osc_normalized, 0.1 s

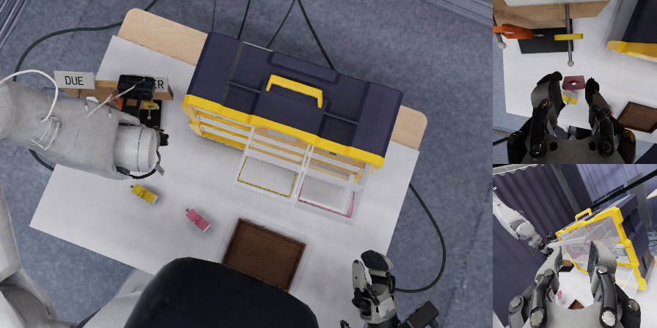R 272 -213 298, 72 59 36, 69 -55 -47, 37. L 364 273 168, 28 10 -95, 28 -96 -2, 31. Camera 204 -8 1376, 14 5 -99, 36 -93 0

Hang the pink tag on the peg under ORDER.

[0.000, 0.000, 0.000, 0.000, 0.000, 0.000, 0.38, 0.018, 0.005, 0.005, -0.001, -0.010, -0.023, 1.00]
